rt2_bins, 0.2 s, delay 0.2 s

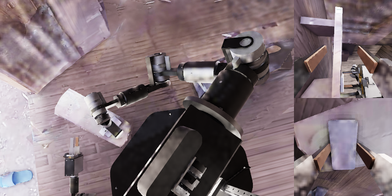R 324 4 167, 5 1 -100, 100 -9 5, 52. L 437 165 134, 61 -78 13, -4 14 99, 62. Camera 90 16 1359, 14 -20 -97, -80 -59 0

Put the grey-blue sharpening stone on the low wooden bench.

0 128 128 127 128 128 128 199 128 128 128 128 128 128 38
